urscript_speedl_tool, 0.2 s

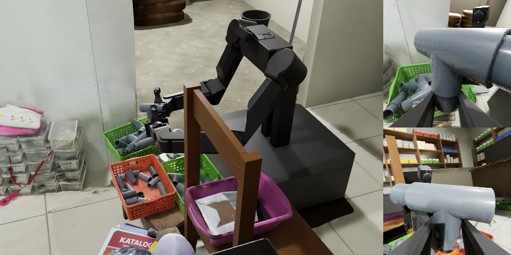R -175 1016 1595, -27 -35 -90, -96 19 22, 36. L -171 1041 1569, -30 25 92, 94 -8 33, 29. Camera 1279, 0 56 83, 100 0 0

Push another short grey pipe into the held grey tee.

speedl(in_tool([0.012, 0.007, -0.003, 0.00, 0.00, 0.00]), a=5) # right
rq_move(254) # right
speedl(in_tool([0.031, -0.002, -0.001, 0.00, -0.15, 0.14]), a=5) # left
rq_move(255) # left
